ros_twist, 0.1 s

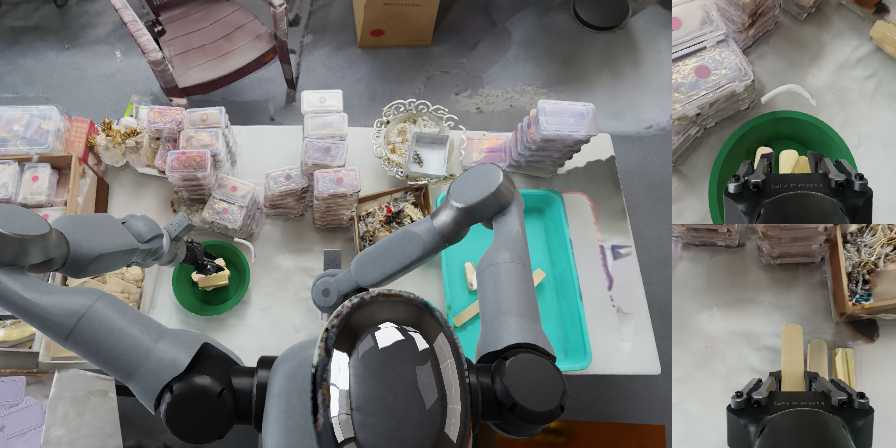R 286 44 69, 29 0 -96, 0 -100 0, 27. L 334 340 99, 10 -36 -93, -77 -62 16, 40. Camera -19 49 1329, 35 -1 -94, 0 -100 1

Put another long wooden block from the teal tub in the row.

right_twist: {linear: {x: 0.000, y: 0.000, z: 0.000}, angular: {x: 0.00, y: 0.00, z: 0.00}}
right_gripper: {position: 0.000}
left_twist: {linear: {x: 0.018, y: 0.068, z: -0.034}, angular: {x: -0.02, y: 0.03, z: -0.18}}
left_gripper: {position: 0.041}
